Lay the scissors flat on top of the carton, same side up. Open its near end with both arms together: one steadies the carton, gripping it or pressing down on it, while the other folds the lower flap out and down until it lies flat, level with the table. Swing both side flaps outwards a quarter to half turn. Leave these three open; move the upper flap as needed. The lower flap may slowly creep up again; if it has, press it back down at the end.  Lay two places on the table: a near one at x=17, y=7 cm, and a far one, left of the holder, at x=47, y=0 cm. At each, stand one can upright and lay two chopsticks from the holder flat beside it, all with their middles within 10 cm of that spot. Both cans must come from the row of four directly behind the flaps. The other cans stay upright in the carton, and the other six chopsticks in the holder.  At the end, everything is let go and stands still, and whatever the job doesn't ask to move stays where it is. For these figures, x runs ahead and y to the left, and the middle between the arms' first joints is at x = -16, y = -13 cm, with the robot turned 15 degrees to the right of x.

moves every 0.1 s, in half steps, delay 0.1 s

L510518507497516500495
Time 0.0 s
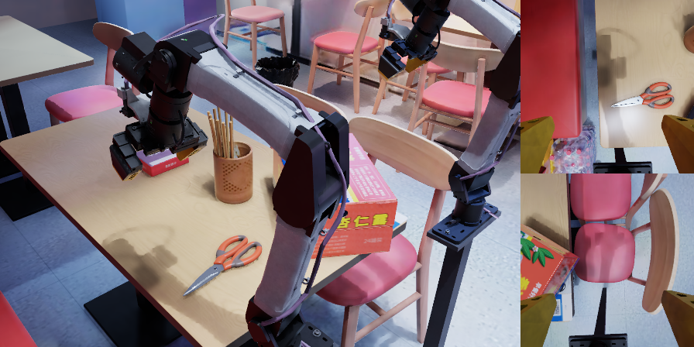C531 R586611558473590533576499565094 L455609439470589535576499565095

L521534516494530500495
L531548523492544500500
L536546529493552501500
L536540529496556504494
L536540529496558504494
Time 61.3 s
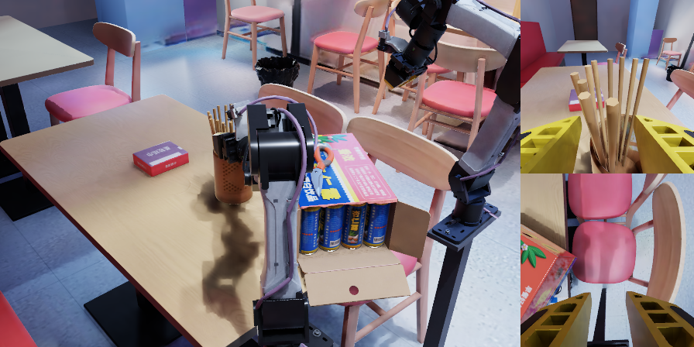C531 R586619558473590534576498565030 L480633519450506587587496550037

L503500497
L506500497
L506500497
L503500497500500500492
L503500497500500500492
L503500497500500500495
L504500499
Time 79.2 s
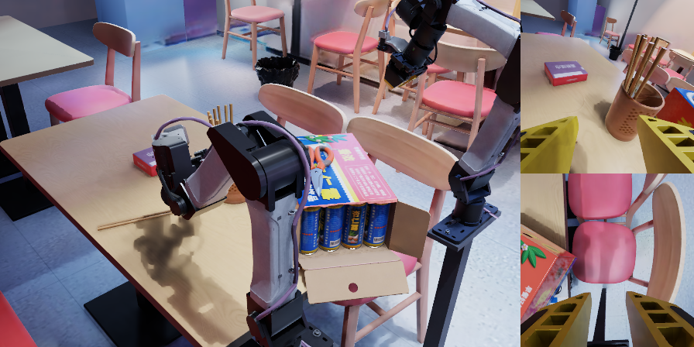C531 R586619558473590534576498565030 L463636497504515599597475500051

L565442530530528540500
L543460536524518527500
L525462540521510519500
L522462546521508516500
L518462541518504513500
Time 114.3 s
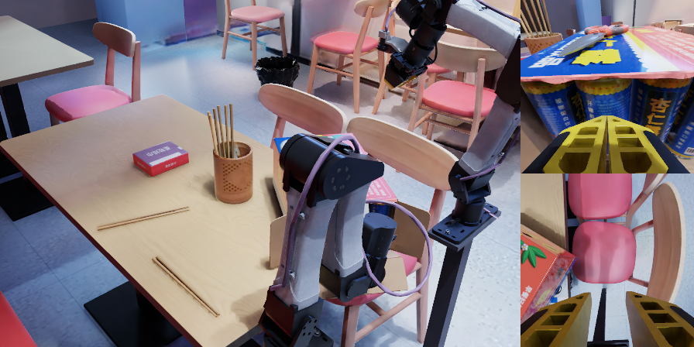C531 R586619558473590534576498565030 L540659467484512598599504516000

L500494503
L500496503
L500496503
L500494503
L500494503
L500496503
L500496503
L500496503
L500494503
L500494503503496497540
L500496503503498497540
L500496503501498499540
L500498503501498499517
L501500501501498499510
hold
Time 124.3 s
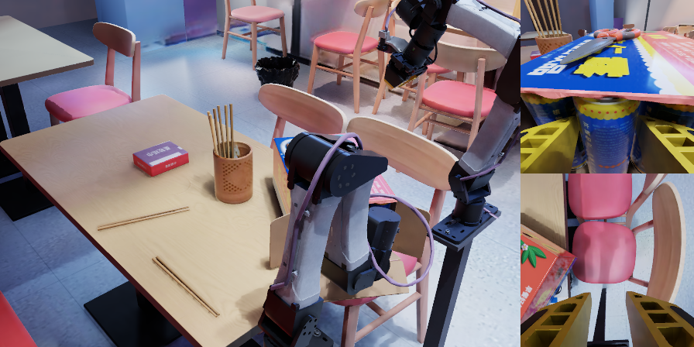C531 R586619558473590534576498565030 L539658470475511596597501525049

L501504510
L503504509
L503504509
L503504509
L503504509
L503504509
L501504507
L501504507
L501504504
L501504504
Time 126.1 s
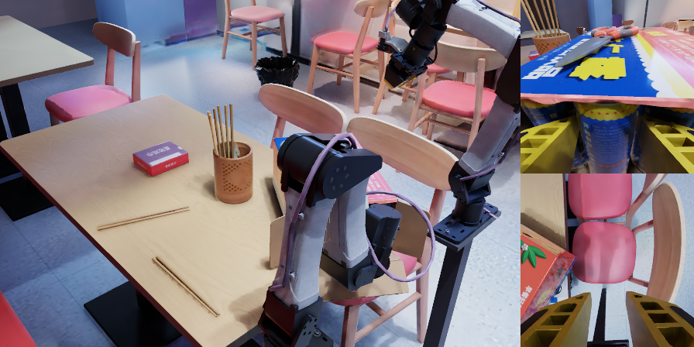C531 R586619558473590534576498565030 L539658471476513596597503524049

L502484448504504499490
L507484429506508497490
L509484420506508497490
L514474420507510496490
L521464421507510493490
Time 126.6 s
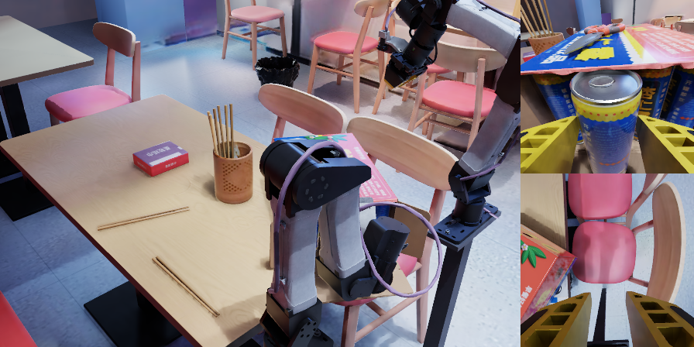C531 R586619558473590534576498565030 L542658460485514598599507514049

L509420452507502490490
L492388480504494496490
L483358505504488499490
L481354510501488504490
L480364511498490513490
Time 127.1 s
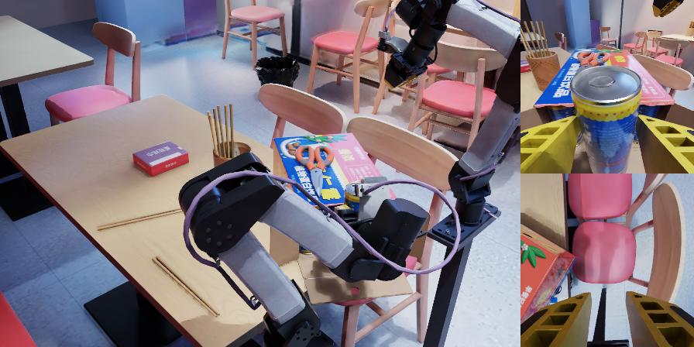C531 R586619558473590534576498565030 L547637453493511599600496508049

L481366510495492515490
L449382510496490513490
L419396514497488508490
L398440512498486507490
L402470508500488506490
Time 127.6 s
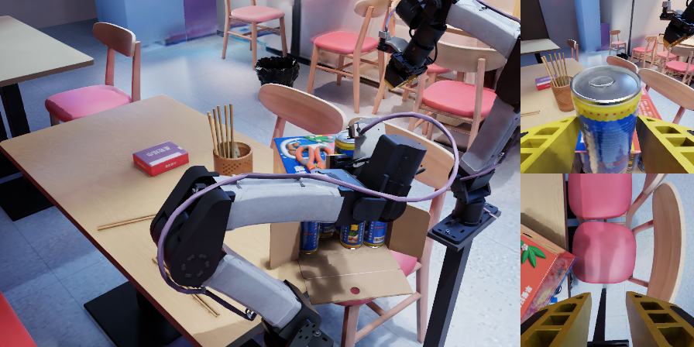C531 R586619558473590534576498565030 L538613457484511598599500516049

L416490508499492504490
L445498506
L447502509499498501490
L445502509501500499490
L428502511503496497490
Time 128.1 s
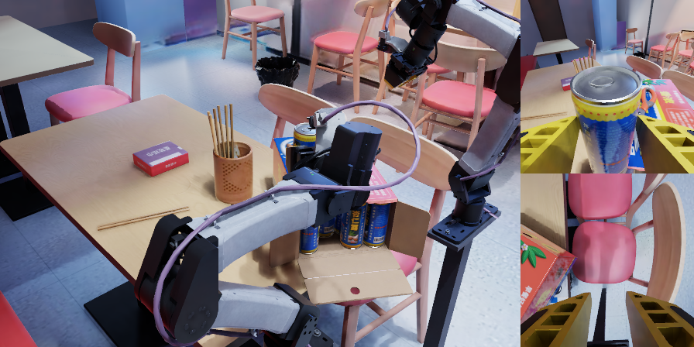C531 R586619558473590534576498565030 L519612459472513595596505528049

L446494507506500494490
L454490513507504496490
L454490519509506495490
L440496524509504495490
L459484520513506493490
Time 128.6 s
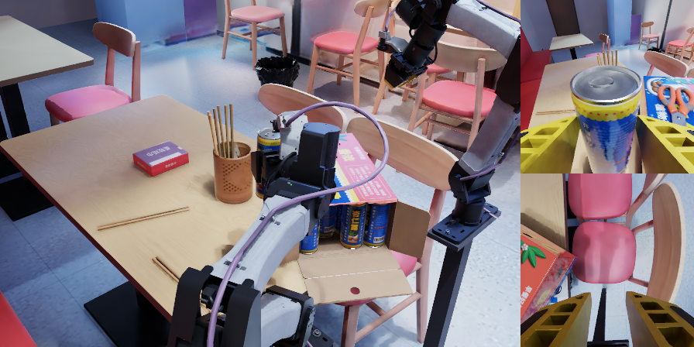C531 R586619558473590534576498565030 L503615460463516591593506537049

L468478528519512493490
L468472536521514493490
L451476542523512495490
L465468536523512498490
L474462542527516502490
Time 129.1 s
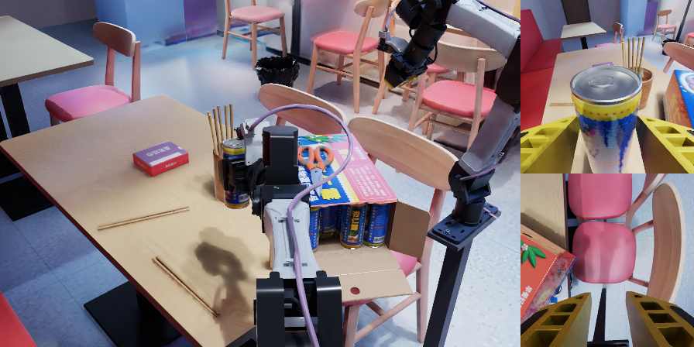C531 R586619558473590534576498565030 L487622463456523587590505544049

L469456549530516502490
L454454553532512505490
L461446543534510506490
L465442545534512509490
L459436547535512511490
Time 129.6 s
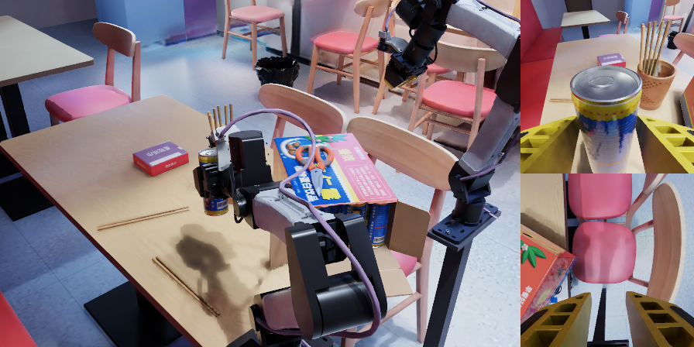C531 R586619558473590534576498565030 L476630469457528586590503544049

L442440553534510512490
L455434543534508512490
L458424549535510516490
L454412553538510519490
L435414560538506519490
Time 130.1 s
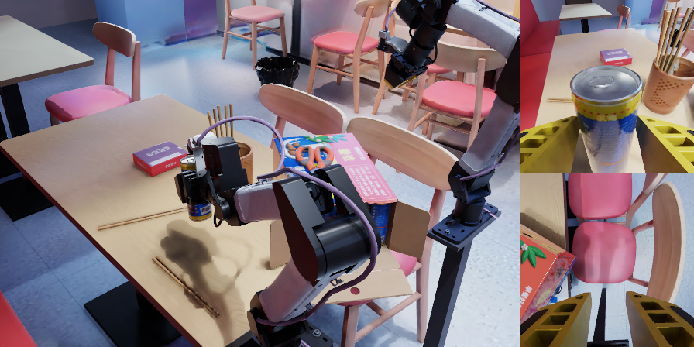C531 R586619558473590534576498565030 L465637475458531585589499545049

L447410548536506520490
L447408551538506522490
L444408554536508523490
L430416559536506523490
L444416548534506523490
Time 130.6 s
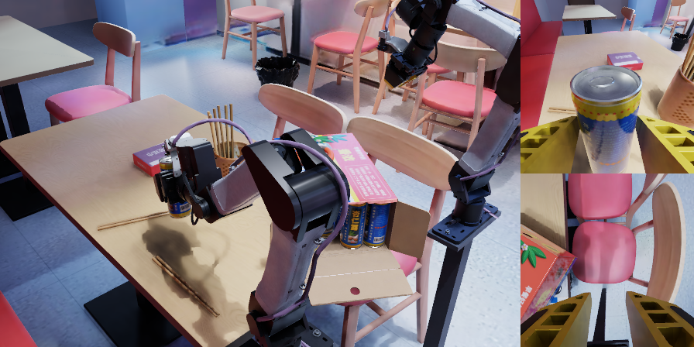C531 R586619558473590534576498565030 L452640482456529585588498547049

L445418547532506522490
L442416553531506523490
L427422559531504523490
L441424548529504522490
L444430546528504523490
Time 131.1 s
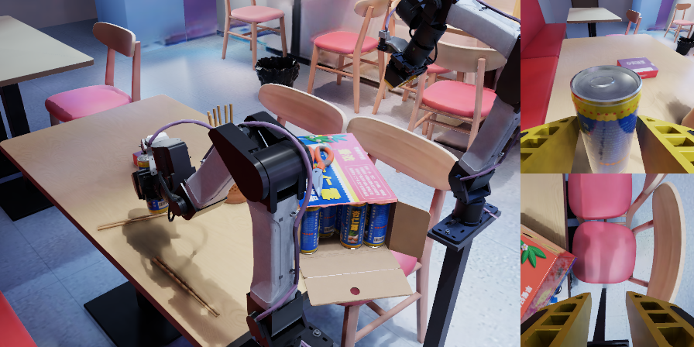C531 R586619558473590534576498565030 L439643489454527585587497548049

L441430548526504522490
L427432557528504523490
L441430546526504522490
L443436544526504522490
L444442548525504520490
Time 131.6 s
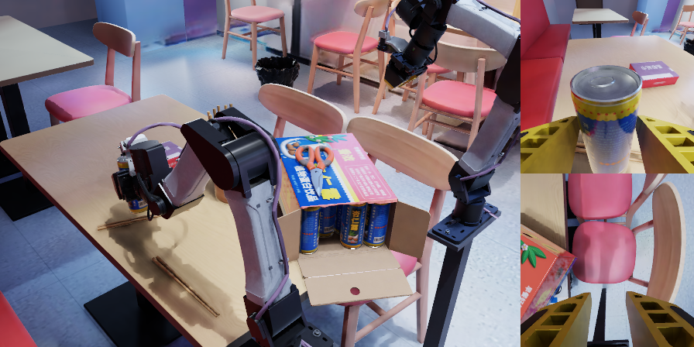C531 R586619558473590534576498565030 L427647495452526584586497551049

L438446554524504522490
L442462553524504522490
L451474550524504522490
L465466542524506522490
L477466539524506522490
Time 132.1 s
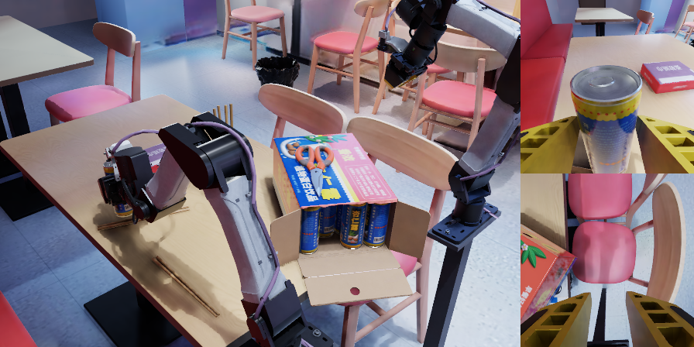C531 R586619558473590534576498565030 L416656502451526583585497552049

L482456534524506522490
L485464534522506520490
L490470530519506517490
L495478524517506514490
L500486517514506512490
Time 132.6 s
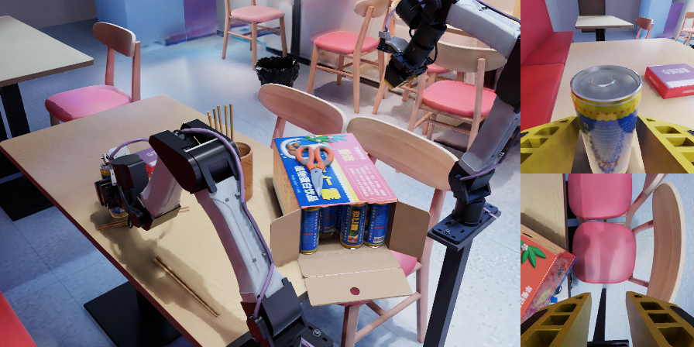C531 R586619558473590534576498565030 L413658506450520584586498551049

L503490514513506510490
L504490513510506507490
L505496511508506506490
L505500511507506504490
L507506510507506504490
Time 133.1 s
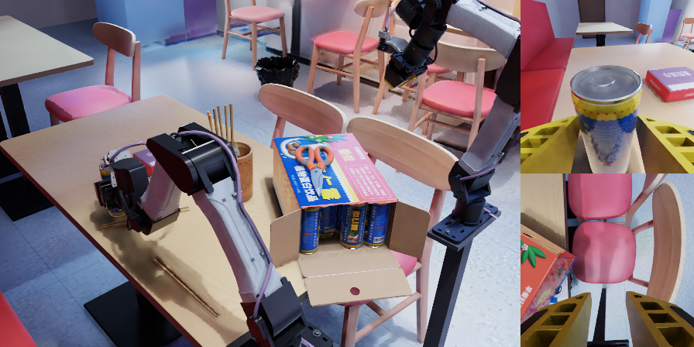C531 R586619558473590534576498565030 L412658507449515585586499551049

L507512510506506503490
L507510510504506501490
L508510509
L508510509
L508510509
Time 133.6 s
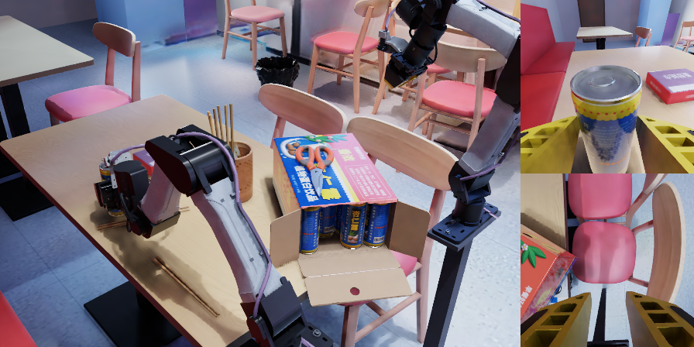C531 R586619558473590534576498565030 L412659507449513585586500551049

L508510509
L508510509
L508510509
L508510509
L508508506
L506508503
L506510503
